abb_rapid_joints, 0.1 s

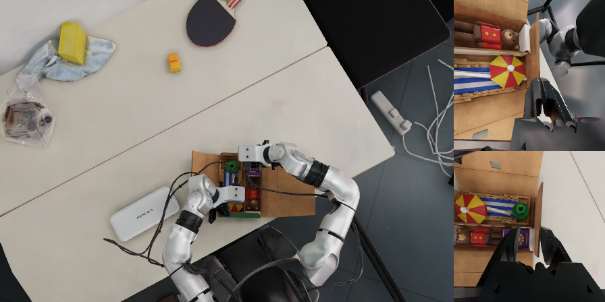R joints -65 -68 51 1 49 46 39, 327 -140 72, 29 47 -83, 86 -51 1, 30. L joints -91 22 -78 29 -25 30 -91, 218 -7 68, -59 -15 -79, -75 47 47, 2. Camera 223 -8 1354, 12 -7 -99, -50 -87 0
T_ROB_R: MoveAbsJ [-64.7,-68.0,51.1,0.7,48.9,45.9,38.9], vmax, fine, tool0;
T_ROB_R: g_MoveTo 30.5;
T_ROB_L: MoveAbsJ [-90.9,21.7,-78.4,29.0,-24.9,29.5,-91.5], vmax, fine, tool0;
T_ROB_L: g_MoveTo 2.3;

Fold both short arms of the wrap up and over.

T_ROB_R: MoveAbsJ [-62.2,-69.9,49.1,-5.8,53.2,48.3,34.6], vmax, fine, tool0;
T_ROB_R: g_MoveTo 29.8;
T_ROB_L: MoveAbsJ [-90.9,21.3,-78.1,32.4,-24.6,28.5,-92.6], vmax, fine, tool0;
T_ROB_L: g_MoveTo 0.0;
